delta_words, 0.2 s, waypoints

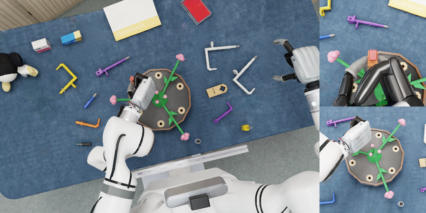R 384 758 226, -65 73 22, -16 -42 89, 100, tips -28 71 139, -35 165 137, -30 83 79, -44 83 63, -60 81 54. L -91 853 177, -33 86 38, 76 0 65, 17, tips 16 99 117, 42 116 138, 32 81 77, 43 81 61, 56 86 48. Camera 1008, 0 99 10, 100 0 0

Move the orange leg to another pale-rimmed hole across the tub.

L down 1 cw 9 close 17t500500500
